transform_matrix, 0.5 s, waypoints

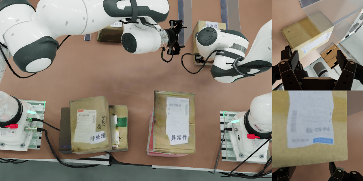R 290 -369 71, 18 -33 -93, -3 -94 33, 71. L 349 -212 188, 43 -67 -61, 81 -1 58, 79. Camera -231 -14 1160, 31 0 -95, 4 -100 1
right matrix: 0.983 -0.029 0.179 0.290 0.033 -0.943 -0.332 -0.369 0.179 0.333 -0.926 0.071; gripper: 0.071
left matrix: 0.396 0.812 0.430 0.349 0.743 -0.008 -0.669 -0.212 -0.540 0.584 -0.606 0.188; gripper: 0.079

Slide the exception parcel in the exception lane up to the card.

right matrix: 0.963 -0.012 0.268 0.362 0.064 -0.960 -0.272 -0.365 0.261 0.279 -0.924 0.066
left matrix: 0.397 0.810 0.431 0.351 0.742 -0.007 -0.671 -0.215 -0.541 0.586 -0.604 0.187
